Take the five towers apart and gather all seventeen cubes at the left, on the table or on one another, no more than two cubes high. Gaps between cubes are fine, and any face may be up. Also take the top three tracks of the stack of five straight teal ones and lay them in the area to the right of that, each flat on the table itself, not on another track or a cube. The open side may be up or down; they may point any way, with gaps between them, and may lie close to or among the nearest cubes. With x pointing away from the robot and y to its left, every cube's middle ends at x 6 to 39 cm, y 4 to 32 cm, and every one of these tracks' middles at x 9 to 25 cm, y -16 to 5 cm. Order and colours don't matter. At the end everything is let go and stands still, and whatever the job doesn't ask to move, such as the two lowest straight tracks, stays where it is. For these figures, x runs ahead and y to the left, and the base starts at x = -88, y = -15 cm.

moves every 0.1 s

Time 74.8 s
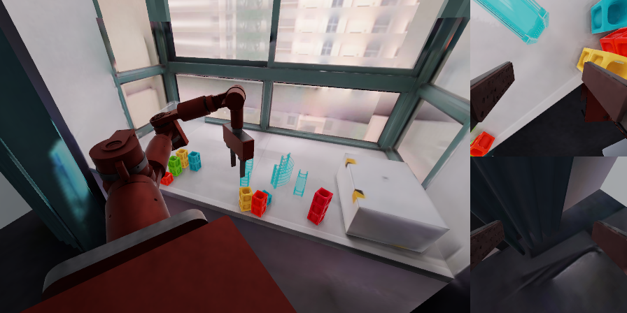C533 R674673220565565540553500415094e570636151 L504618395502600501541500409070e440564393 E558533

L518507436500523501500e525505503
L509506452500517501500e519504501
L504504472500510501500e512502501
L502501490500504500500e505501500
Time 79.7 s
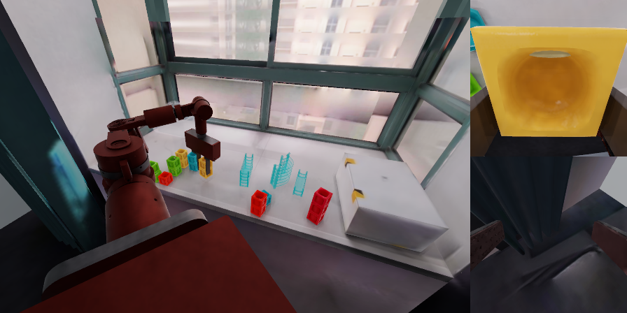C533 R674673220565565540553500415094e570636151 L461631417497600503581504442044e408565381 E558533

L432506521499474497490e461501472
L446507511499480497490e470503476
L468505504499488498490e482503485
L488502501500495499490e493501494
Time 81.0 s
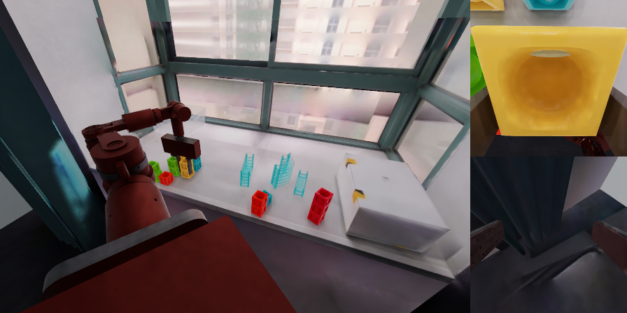C533 R674673220565565540553500415094e570636151 L442638422500600501593500464044e396565373 E558533

L500503500500500500514
L500501500500500500513
L500500500500500500506
hold
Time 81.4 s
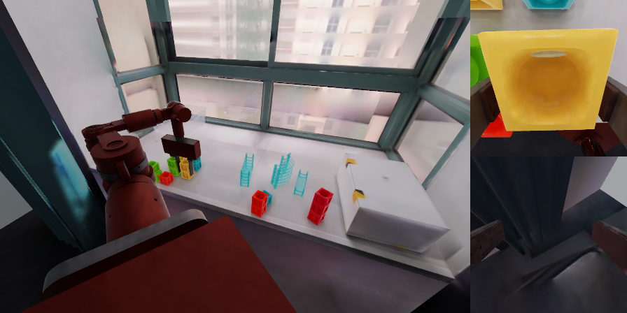C533 R674673220565565540553500415094e570636151 L442638422500600501593500464057e396565373 E558533

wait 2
L500494500
L500488500
L500486500
L500486500
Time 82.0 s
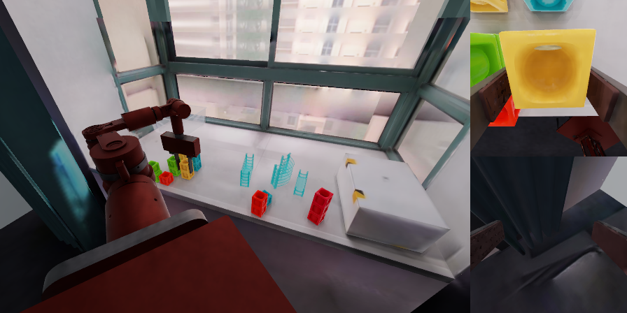C533 R674673220565565540553500415094e570636151 L442634422500600501593500464057e397565373 E558533

L500486500
L500489500
L501489500
L501486500
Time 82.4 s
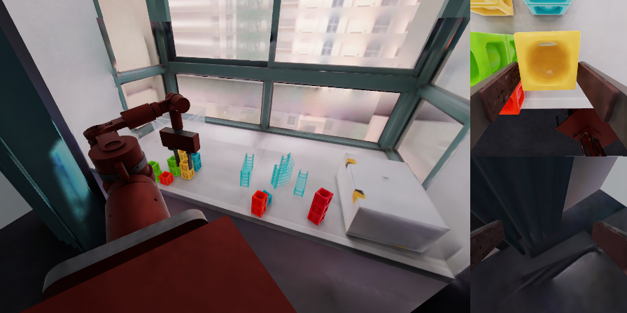C533 R674673220565565540553500415094e570636151 L442629422500600501593500464057e397566373 E558533

L500485501
L500486500
L500486500
L500488500
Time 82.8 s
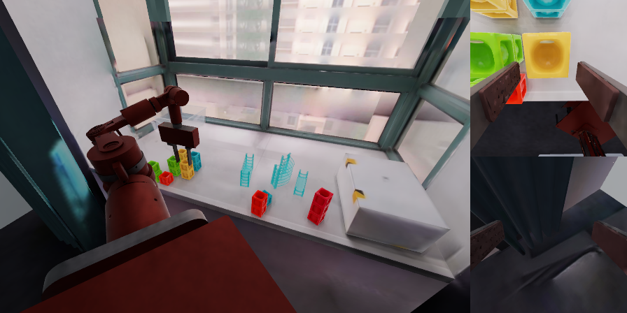C533 R674673220565565540553500415094e570636151 L442623421500600501593500464057e399566375 E558533

L501489500500500500513
L501487500500500500513
L500492501500500500505
L500498501
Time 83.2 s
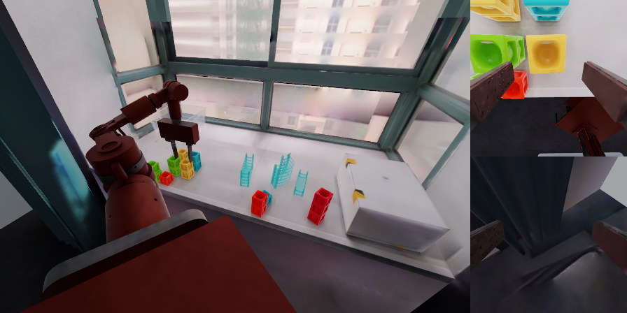C533 R674673220565565540553500415094e570636151 L442619422501600501593500464070e400566376 E558533

hold
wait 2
L506499500e502500502
L521498499500502500500e510498508
L540498497501503500500e519497515
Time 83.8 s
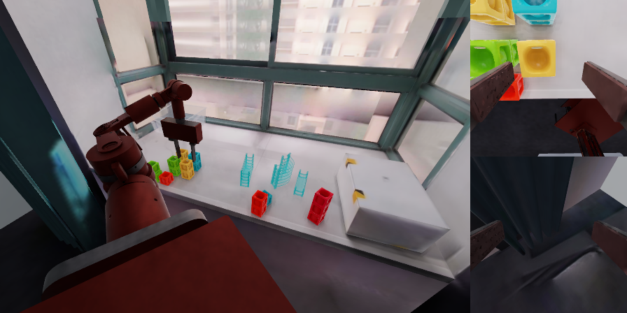C533 R674673220565565540553500415094e570636151 L448619421500600501593500463070e404566378 E558533

L558497494502504499500e529496521
L572496487501505499500e539494524
L581497477501506499500e548493526
L584500466501507500500e553494524
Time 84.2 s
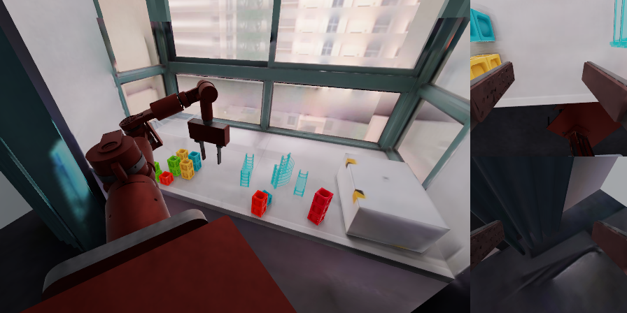C533 R674673220565565540553500415094e570636151 L479617414501600503591500458070e421563388 E558533

L582501456500508500500e558494521
L577501448499508500500e560494516
L568503442499507500500e559495511
L556504440499507500500e556497506
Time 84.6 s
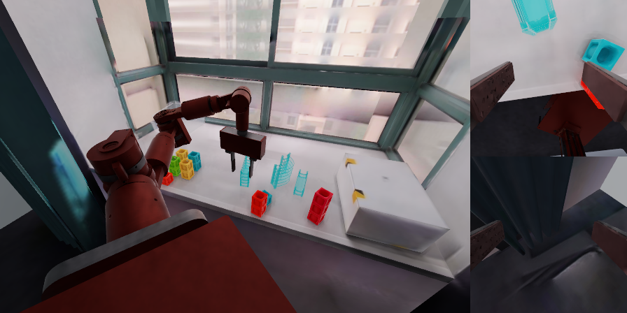C533 R674673220565565540553500415094e570636151 L510618392502600502586499449070e444561394 E558533

L543504443499506501500e550498502
L532504451499505501500e542498499
L522504462499504501500e531498498
L512502477e519499498
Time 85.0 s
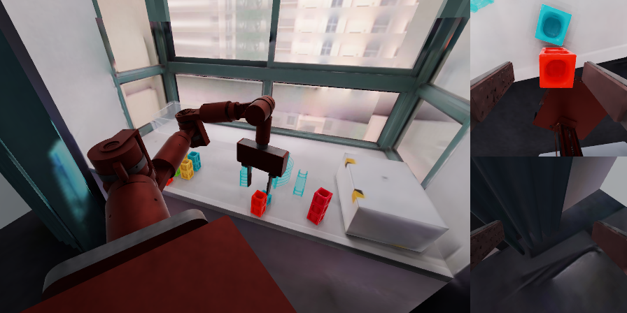C533 R674673220565565540553500415094e570636151 L522619373501600500583499444070e460560394 E558533

L504501491e507500499
hold
hold
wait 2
L500506500
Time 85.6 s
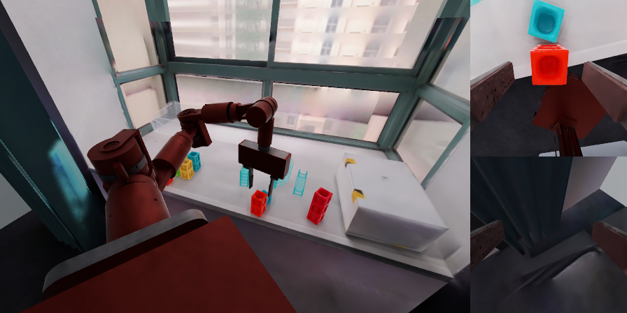C533 R674673220565565540553500415094e570636151 L522620372501600500583499444070e461560393 E558533

L500512500
L499514500
L499514500
L500512500
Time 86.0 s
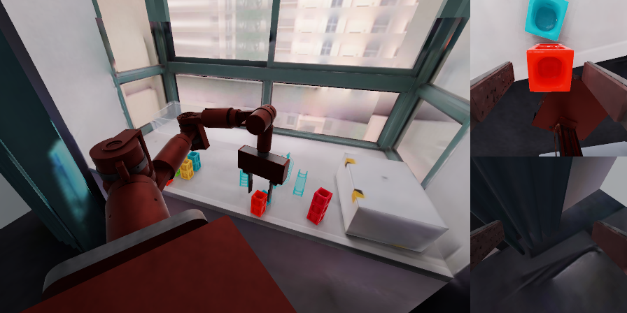C533 R674673220565565540553500415094e570636151 L522625372501600500583499444070e461563393 E558533

L500512500
L499513500
L499514499e499514499
L500514499e500515498
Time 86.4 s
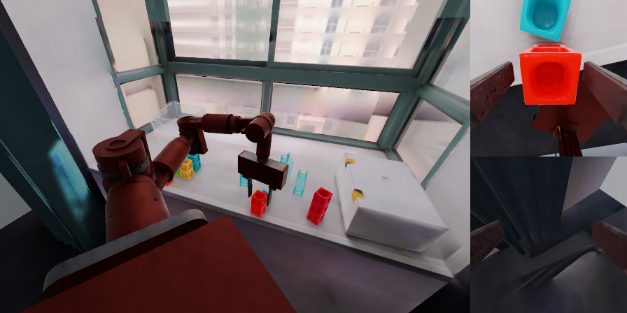C533 R674673220565565540553500415094e570636151 L522631371501600500583499444070e460566393 E558533

L499512499
L499512500
L500513500
L500514500
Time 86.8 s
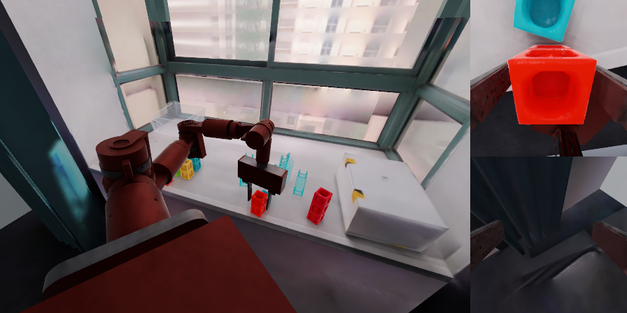C533 R674673220565565540553500415094e570636151 L522636371501600500583499444070e460569393 E558533

L500511500
L500508500500500500489
L500506500500500500489
L499504500500500500470e500508499
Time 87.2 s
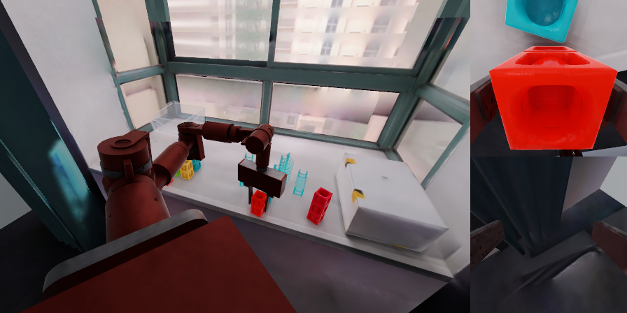C533 R674673220565565540553500415094e570636151 L522639371501600500583499444053e459571393 E558533

L499501500500500500474e500507499
L500501500500500500488
L500500500500500500491
L500500500500500500491
L500500500500500500491
L500494500
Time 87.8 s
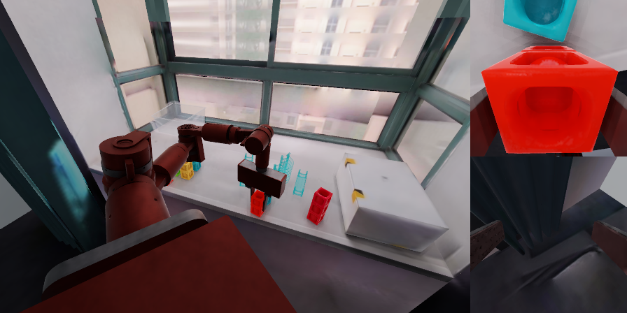C533 R674673220565565540553500415094e570636151 L522639371501600500583499444044e459572392 E558533

L500488500
L500486500
L500486500
L501490500
